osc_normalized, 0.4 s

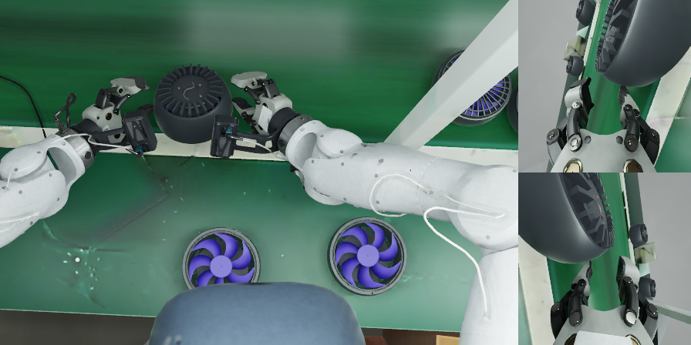R 528 30 109, 62 63 -46, 68 -15 72, 45. L 513 198 108, 69 -61 -40, -65 -26 -72, 45. Camera 194 -8 1288, 16 0 -99, 1 -100 0

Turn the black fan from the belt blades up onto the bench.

[-0.240, 0.076, 0.038, 0.097, 0.275, -0.001, 0.25, -0.264, 0.089, 0.040, -0.162, 0.248, 0.081, 0.25]
